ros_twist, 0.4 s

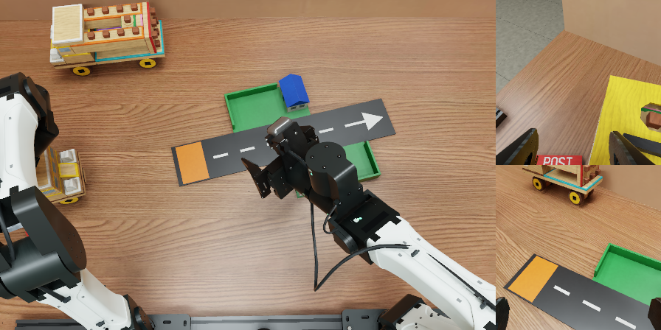R 320 -2 192, 69 59 -43, 65 -76 0, 93. L 226 490 209, -49 71 -51, 85 53 -8, 48. Camera 31 40 899, 34 -1 -94, -2 -100 0

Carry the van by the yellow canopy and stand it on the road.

right_twist: {linear: {x: 0.000, y: 0.000, z: 0.000}, angular: {x: 0.00, y: 0.00, z: 0.00}}
right_gripper: {position: 0.094}
left_twist: {linear: {x: 0.001, y: 0.001, z: -0.001}, angular: {x: 0.01, y: 0.01, z: 0.00}}
left_gripper: {position: 0.049}
